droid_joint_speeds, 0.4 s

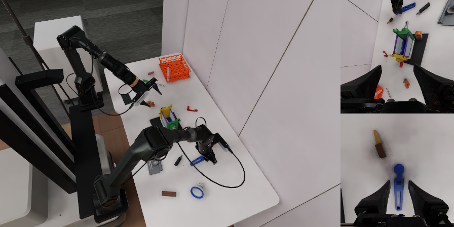R joints 8 130 -92 -3 45 3, 471 -240 22, 17 0 -99, 15 -99 2, 45. L joints -45 87 -52 33 24 11, 312 67 186, 57 -27 -77, -82 -24 -52, 79. Camera 134 -627 959, 22 58 -78, 93 -36 0

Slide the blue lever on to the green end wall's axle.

[0.00, 0.02, 0.00, 0.00, -0.02, 0.00, 0.54, 0.00, 0.00, 0.00, 0.00, 0.00, 0.00, 0.20]
